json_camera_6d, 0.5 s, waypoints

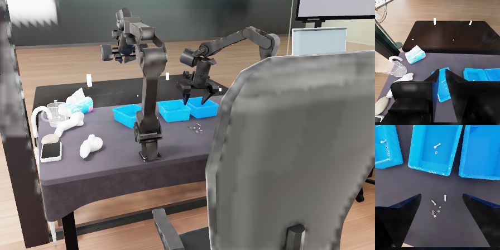R 29 -98 1452, -23 86 46, 85 -6 53, 85. L -266 -263 1381, -29 34 89, 93 -12 35, 12. Camera 521, 0 -94 -35
{"right": {"position": [0.029, -0.098, 1.452], "rotation": [-0.478, -0.512, 0.714, 0.848, -0.057, 0.527], "gripper": 0.085}, "left": {"position": [-0.266, -0.263, 1.381], "rotation": [-0.232, -0.931, 0.282, 0.927, -0.124, 0.353], "gripper": 0.012}}

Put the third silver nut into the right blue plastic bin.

{"right": {"position": [0.037, -0.011, 1.384], "rotation": [-0.566, -0.284, 0.774, 0.825, -0.186, 0.534], "gripper": 0.085}, "left": {"position": [-0.266, -0.263, 1.381], "rotation": [-0.233, -0.930, 0.284, 0.927, -0.124, 0.354], "gripper": 0.012}}
